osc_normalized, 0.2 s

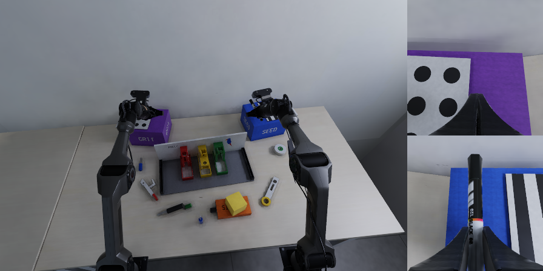R 606 -259 156, 63 12 -77, 18 -98 0, 13. L 629 256 170, 63 -9 -77, -13 -99 1, 0. Camera -77 17 874, 62 -1 -79, -6 -100 -3

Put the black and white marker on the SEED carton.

[0.001, 0.000, -0.035, 0.000, 0.000, 0.000, 1.00, 0.000, 0.000, 0.000, 0.000, 0.000, 0.000, 1.00]
